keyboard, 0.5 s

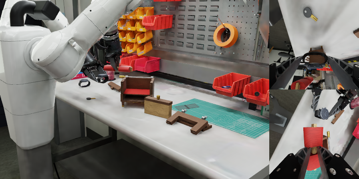R -77 276 1318, 13 94 31, 32 -33 89, 16. L -166 353 1423, 61 71 -36, 51 1 86, 70. Camera 471, 0 28 96, 100 0 0

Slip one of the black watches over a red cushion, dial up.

R> a1 x16 L> a15 r52 s42 q7 x41
